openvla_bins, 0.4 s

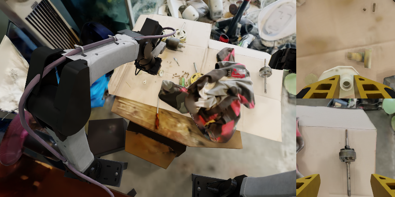R 470 -122 519, 23 -20 95, 96 23 -18, 58. L 17 -129 650, 22 8 97, 88 41 -24, 14. Camera 618, -8 -37 -92

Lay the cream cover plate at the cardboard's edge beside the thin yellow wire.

128 128 128 128 128 128 159 111 159 123 128 128 127 0
